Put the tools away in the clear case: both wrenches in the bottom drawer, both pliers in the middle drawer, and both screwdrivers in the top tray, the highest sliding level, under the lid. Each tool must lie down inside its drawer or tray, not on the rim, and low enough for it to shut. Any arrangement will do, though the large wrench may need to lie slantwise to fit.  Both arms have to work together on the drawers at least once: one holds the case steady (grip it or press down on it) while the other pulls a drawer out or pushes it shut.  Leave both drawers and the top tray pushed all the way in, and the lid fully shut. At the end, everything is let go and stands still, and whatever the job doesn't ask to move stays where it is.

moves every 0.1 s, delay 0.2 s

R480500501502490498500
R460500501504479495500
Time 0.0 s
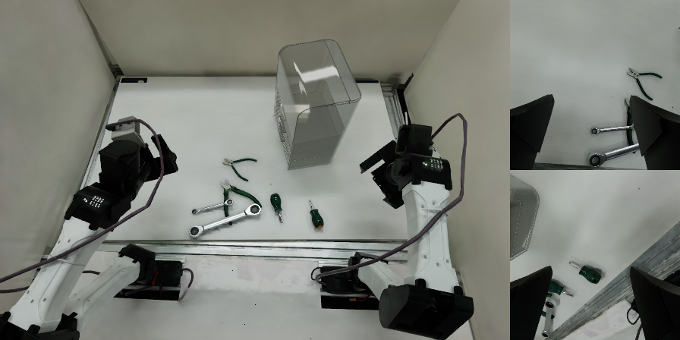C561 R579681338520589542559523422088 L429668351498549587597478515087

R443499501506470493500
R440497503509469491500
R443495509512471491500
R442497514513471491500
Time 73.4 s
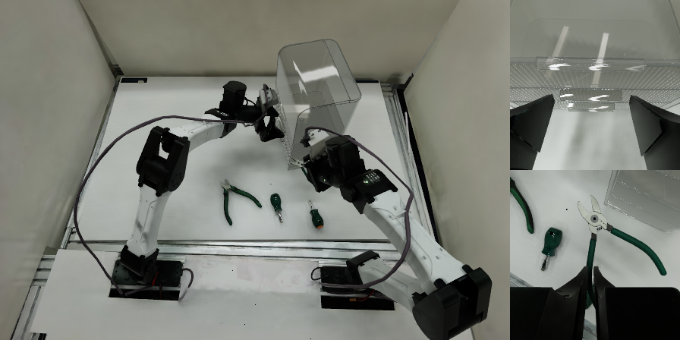C561 R533687348460570559582500557006 L517700405594529517519497402087

L504505502
L504505502500498500467
L504505502500498500467
L504505502499498500475
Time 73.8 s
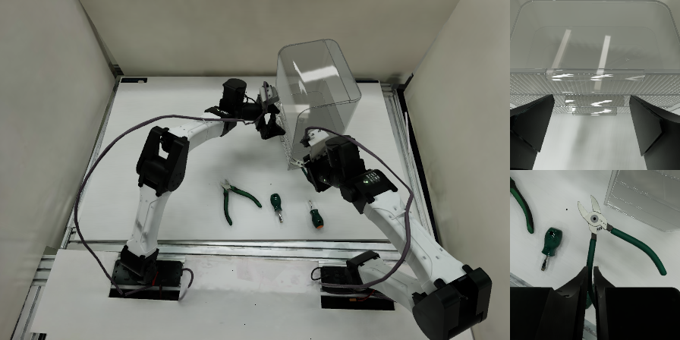C561 R533687348460570559582500557006 L517698405594528517519498402083

L504505500
L503505500
L501505501
L500505502
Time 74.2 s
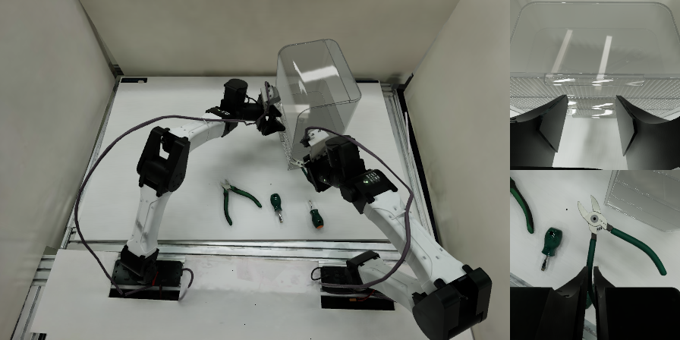C561 R533687348460570559582500557006 L518698405594528518520498402055

L493505500
L486505498
L477506496
L470506492
L454506487498501502500
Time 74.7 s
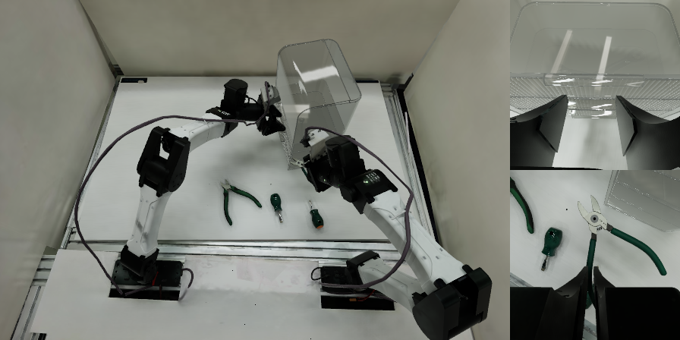C561 R533687348460570559582500557006 L518698406595527519520499402054

L440506484497501503500
L433501482498501502500
L434487481502503500500
L444476480505504499500
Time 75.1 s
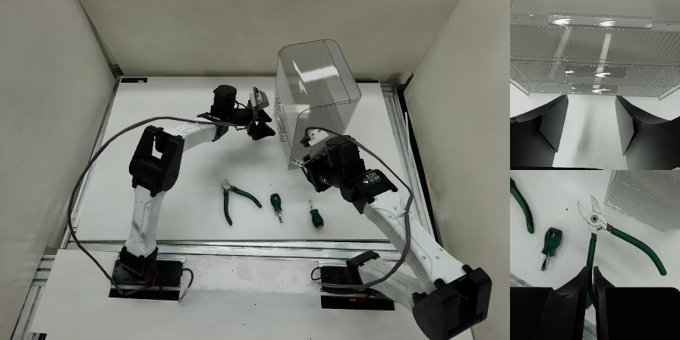C561 R533687348460570559582500557006 L507704404594529520522495403054

L453474480506505498500
L463480480504506499500
L469487479502506499500
L479491482501505500500
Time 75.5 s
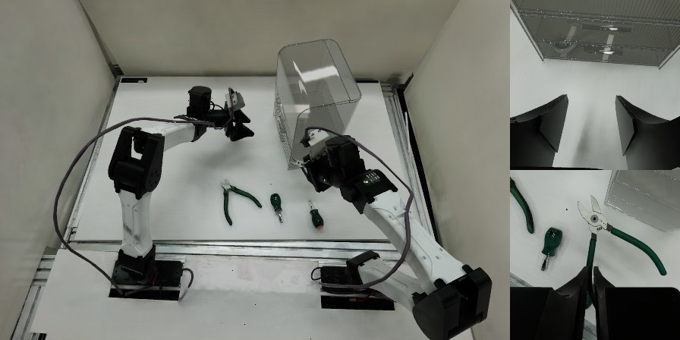C561 R533687348460570559582500557006 L490702403593529522525496403054

L487492482501505500500
L493489484501505499500
L495488485502505499500
L494488486501504499500
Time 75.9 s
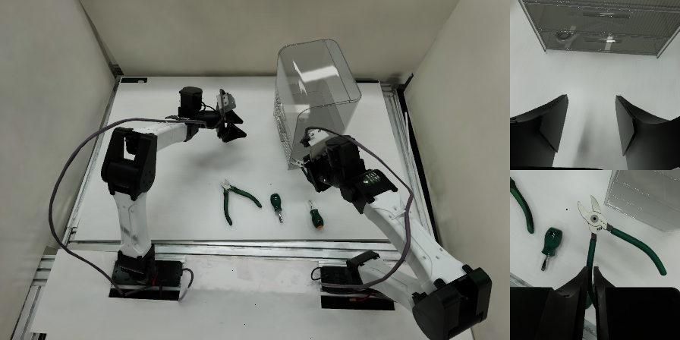C561 R533687348460570559582500557006 L485702402593529522524496403054

L494488486501504499500
L495488489501503499500
L496491494
L497497497
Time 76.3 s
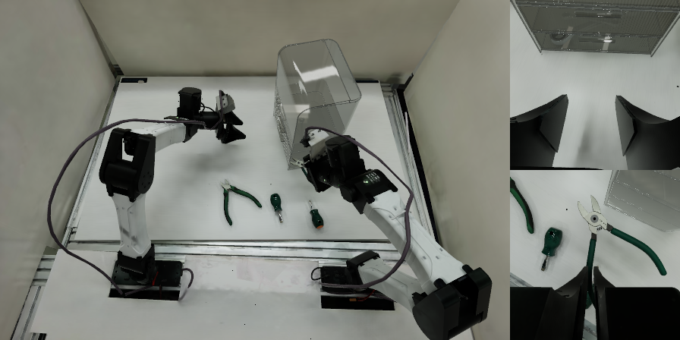C561 R533687348460570559582500557006 L485700399594528519521496402054

L499504498
L500506499
L500504500
L500503501
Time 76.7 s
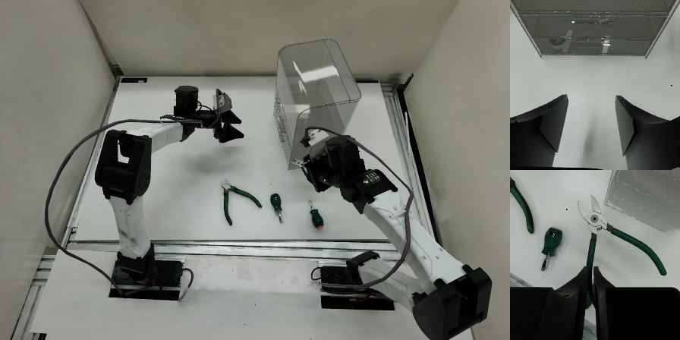C561 R533687348460570559582500557006 L484698398595527518519498402054

L500503501
L500503501
L500503501
L500503501
L500503501
L500502501
L500502501
L500502501
L500502501
L518503506500499500515
L535503510500498501515
L550504515500498501526
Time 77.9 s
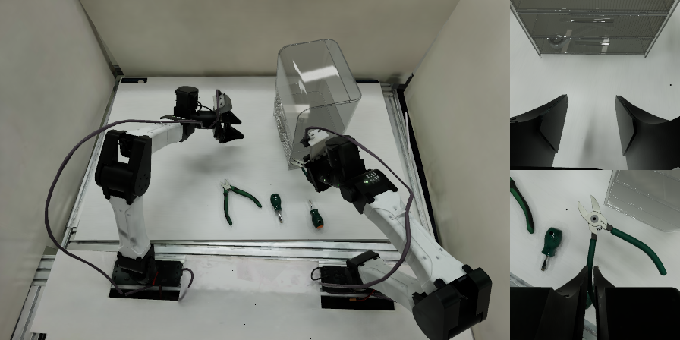C561 R533687348460570559582500557006 L484698398595527518519497402056

L561501517500499500516
L562496520501499499515
L558493522502497499505
L549492522502497499500
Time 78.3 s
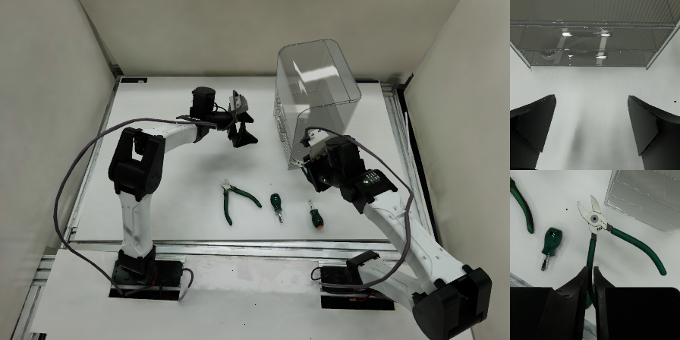C561 R533687348460570559582500557006 L497701399594529516518496402083

L543493518501497499500
L533494515501497499500
L525496512500497500500
L516497509499497500500
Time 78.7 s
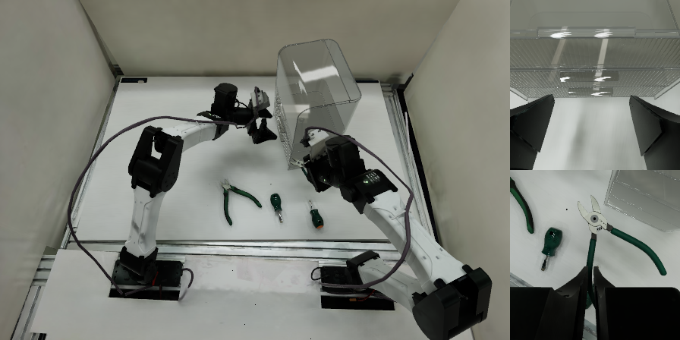C561 R533687348460570559582500557006 L511701403595528516517498402087

L510497507
L507498504
L506498504
L506497503
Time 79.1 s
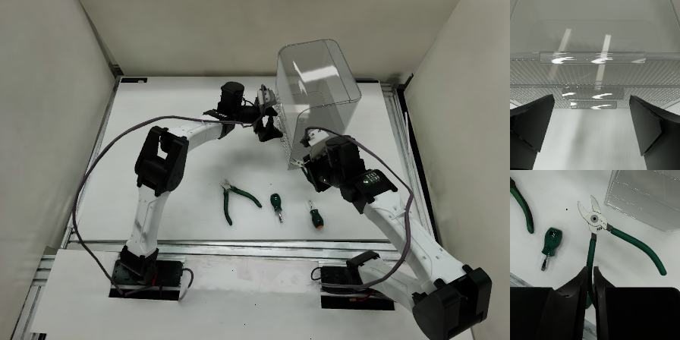C561 R533687348460570559582500557006 L516700405594528518519498402087

L506497503
L504498501
L502499500
hold
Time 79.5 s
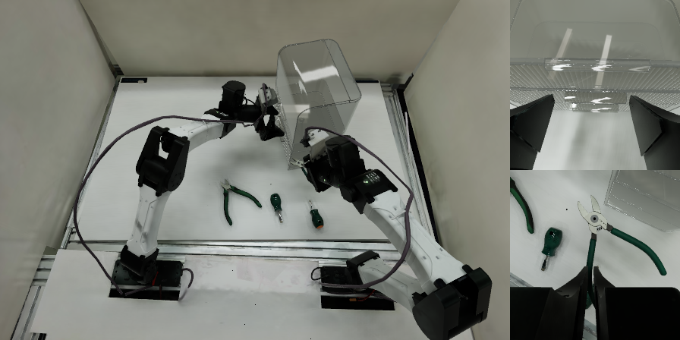C561 R533687348460570559582500557006 L517700406594528519520498402087

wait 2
L501501499
L503502497
L503502497500500500467
L503501497500500500467
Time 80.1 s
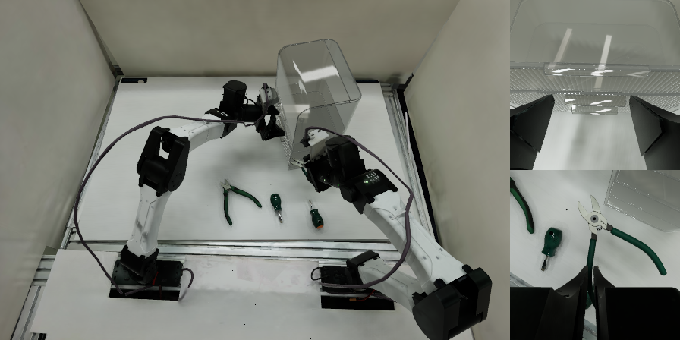C561 R533687348460570559582500557006 L517699406594528519520497402087

L502501498501500500475
L499501502502499500486
L499501502502499500486
L499501502502499500486
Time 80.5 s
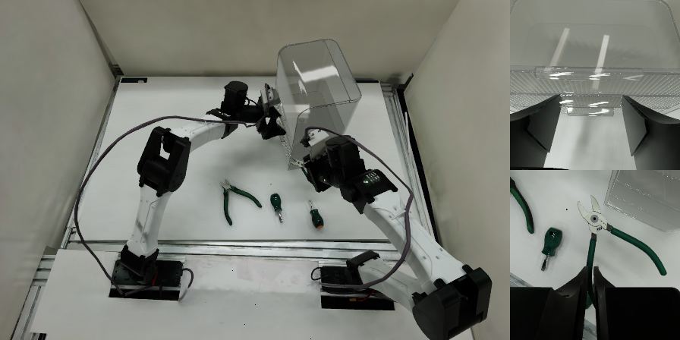C561 R533687348460570559582500557006 L518700404594528517519496402069

L499501502
hold
hold
hold
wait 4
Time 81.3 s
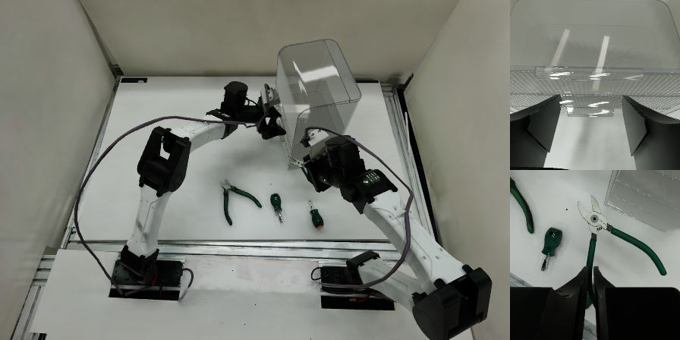C561 R533687348460570559582500557006 L518700404595527518519496402069

L492501499
L485501498
L475501495
L468501491
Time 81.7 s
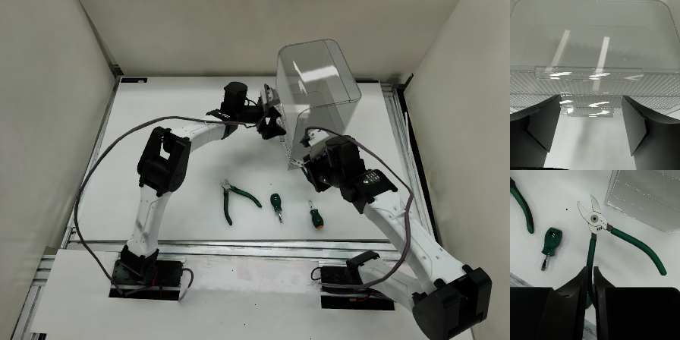C561 R533687348460570559582500557006 L518700404595527518519497402069

L455500487
L447500486499502502490
L441500484499502502490
L440500484499502502490
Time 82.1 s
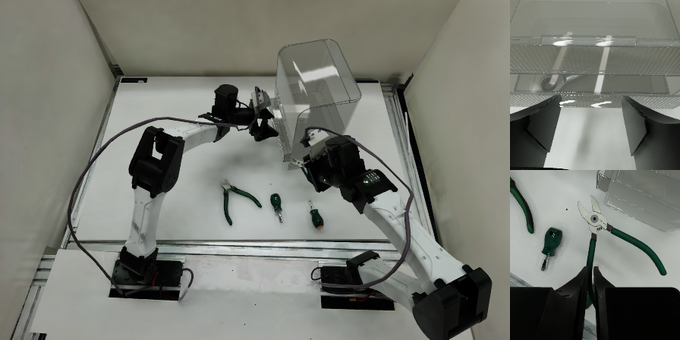C561 R533687348460570559582500557006 L510700403595525519520498402069

L445499486
L452499487
L461499489
L465499490498501502490
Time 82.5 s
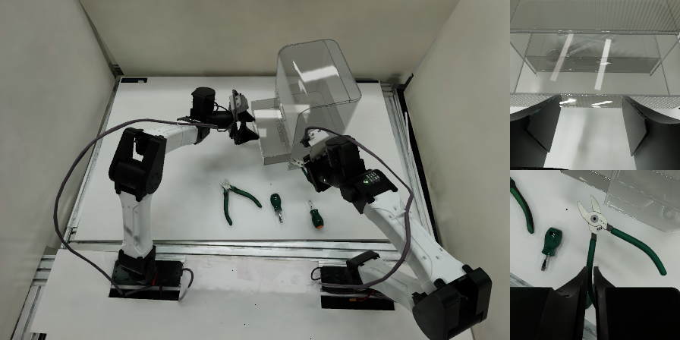C561 R533687348460570559582500557006 L494700400595526519520498402069

L475499493
L482499494
L488498495
L490498496
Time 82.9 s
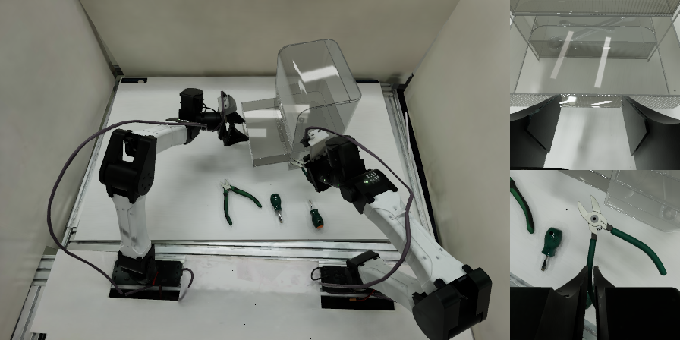C561 R533687348460570559582500557006 L487700398595526519520498402069

L490498496
L490498496
L492499496
L494499497
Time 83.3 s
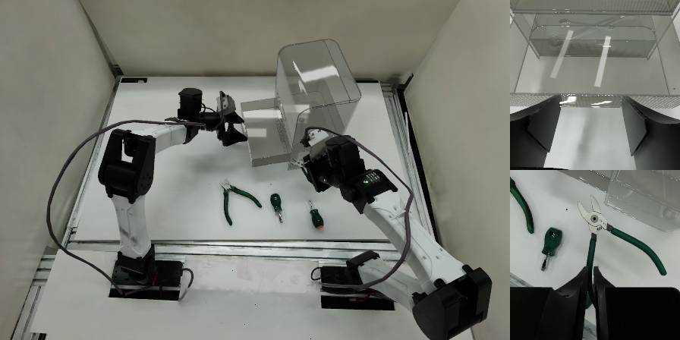C561 R533687348460570559582500557006 L486700398595527519520498402069

L498498498
L500499498
L501498499
L502498499
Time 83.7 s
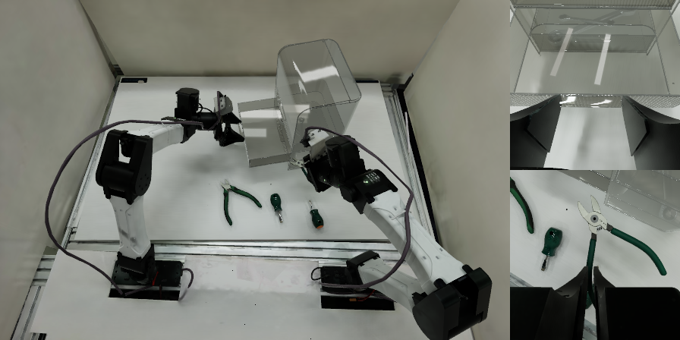C561 R533687348460570559582500557006 L484700398594528518520498402069

L502498499
L502498499
L502498499
L502499499
L501498499
L502499499
L502499499
R481497507500505500495 L501499499500500499519
R462493514500510500495 L501499499500500499519
R441489518500510500495 L501499499500500499518
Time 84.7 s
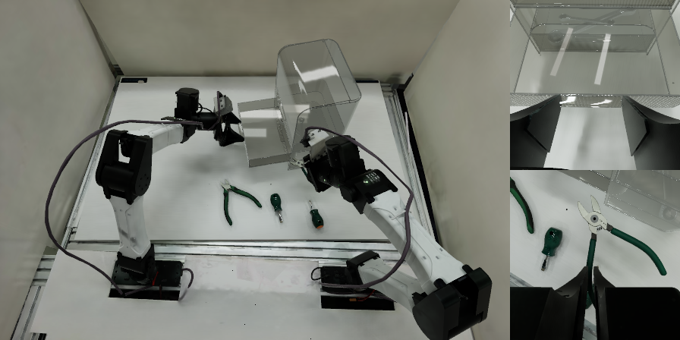C561 R533687348460570559583500556006 L484700398594528518520498402069

R433482524502510501495 L502496500
R434479526504511502495 L502496500
R435479526504511502495 L502496500
R438483532503511501495 L487499497503502500500
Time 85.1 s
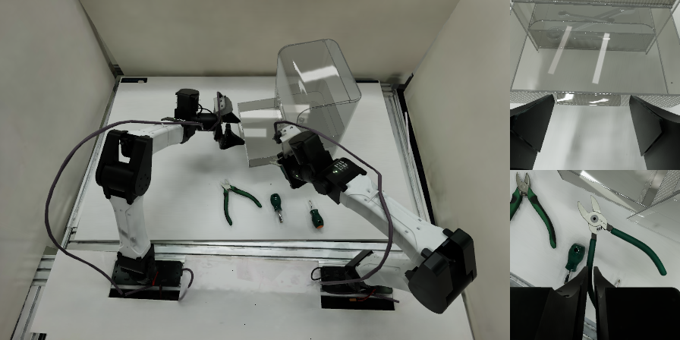C561 R517687349462574556582500557006 L483700397594529519521496402087

R441487537502511500495 L472503494504502501500
R455495548501512499495 L461512492502502503500
R467502554499513497495 L455520491499501505500
R486509561499512497495 L471519491498502504500
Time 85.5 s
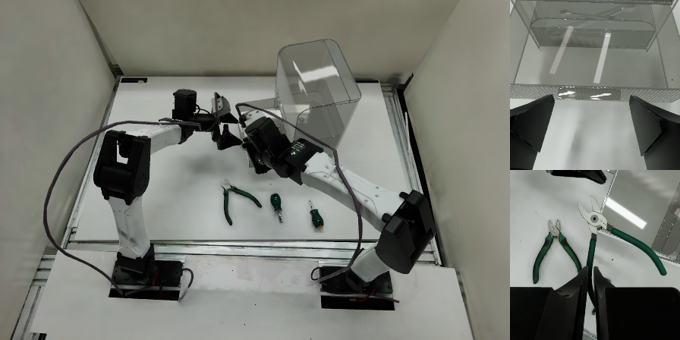C561 R493682360463572559585501552006 L480701397594529520522497402087

R499512566499511496495 L487515489498504502500
R516516570499511496495 L499509489499505500500
R521516571499510496495 L501505491500505499500
R520517568499507497495 L502504492499505499500
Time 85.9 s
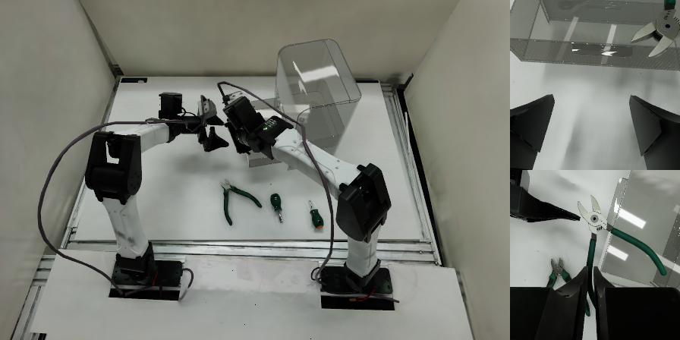C561 R484685378469573562590500544006 L469704397592533523525498403087

R517518565498505497495 L502503493499504499500
R512513542498502497495 L503503494499504499500
R508507520498500497495 L502502497
R505503500498499497495 L501502499
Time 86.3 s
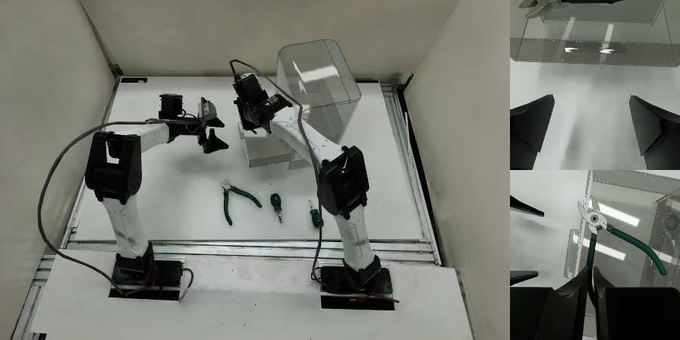C561 R490690401477573565594499534006 L470705396592533520522498402087

R501497496
R500495498 L500502502
R499495498 L500502503
R499495499 L500502503
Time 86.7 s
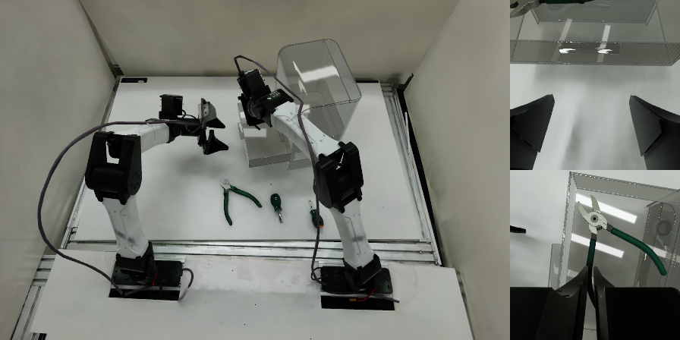C561 R493693404479575563594498533006 L470705395593532518520498402087

R499495499 L500501503
R499497499 L500501503
L500501503
L500502502
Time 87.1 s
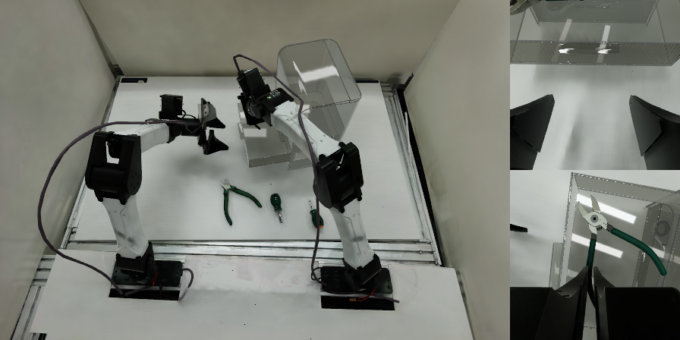C561 R492692404479575563594498534006 L470705395593532518520498402087

L500502501
hold
hold
hold
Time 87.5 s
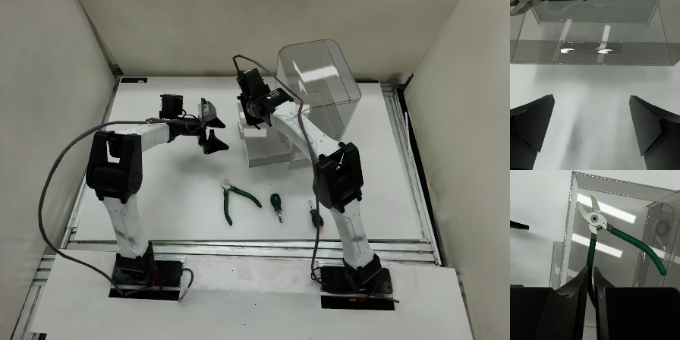C561 R492692404479575563594498534006 L470705395593532518520497402087

hold
R498503507503500502495
R496507514505500504495
R496517514505500503495
R498527511504500503495
R501535507502500501495
R504538504501501500495
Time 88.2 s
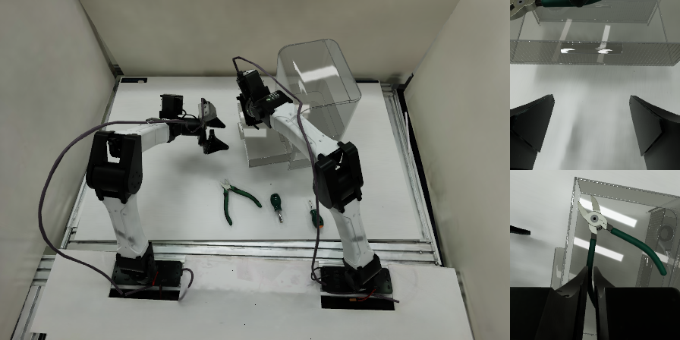C561 R491694405478573565594498534006 L470705395593532518520497402087

R503528505
R502521506502501501495
R502516507
R502515506
